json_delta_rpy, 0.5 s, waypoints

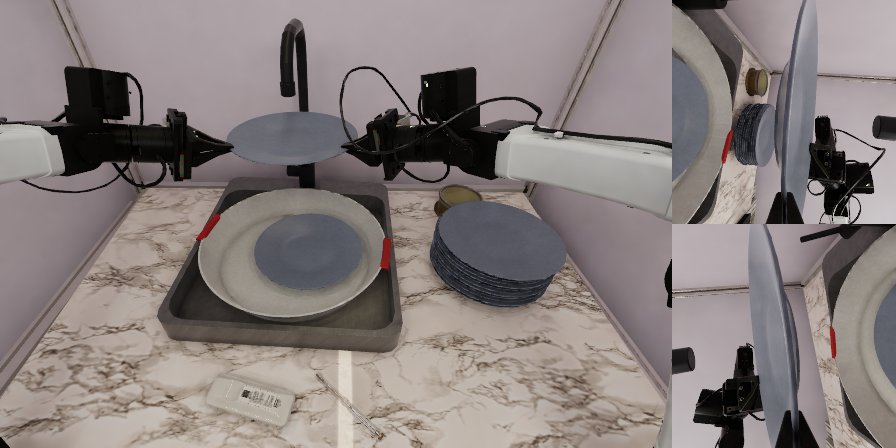R 462 -24 289, 48 82 -30, -15 -26 -95, 3. L 455 191 288, 47 -84 -26, 15 -22 96, 3. Camera -79 1 563, 77 -1 -64, 0 -100 2

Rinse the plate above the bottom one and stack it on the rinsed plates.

{"right": {"position": {"x": -0.1, "y": 0.0, "z": 5.6}, "rotation": {"roll": 0.9, "pitch": -0.2, "yaw": 0.3}, "grip": 0.00}, "left": {"position": {"x": 0.6, "y": -0.3, "z": 3.0}, "rotation": {"roll": -0.6, "pitch": -0.3, "yaw": -0.2}, "grip": 0.00}}
